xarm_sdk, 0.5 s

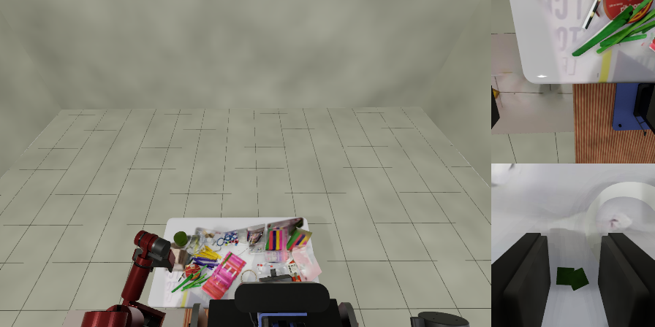R 396 -73 19, 49 7 -87, 13 -99 0, 24. L 367 437 234, 1 -1 -100, -3 -100 1, 78. Camera -88 56 1360, 70 0 -71, -1 -100 -1
right.set_servo_cartesian([396.1, -72.6, 18.7, -179.8, -29.9, 7.3])
right.set_gripper_position(266)
left.set_servo_cartesian([366.9, 437.2, 233.8, 179.3, -0.4, -2.0])
left.set_gripper_position(846)

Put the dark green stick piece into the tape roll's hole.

right.set_servo_cartesian([396.1, -72.8, 17.6, -179.8, -29.8, 6.8])
right.set_gripper_position(129)
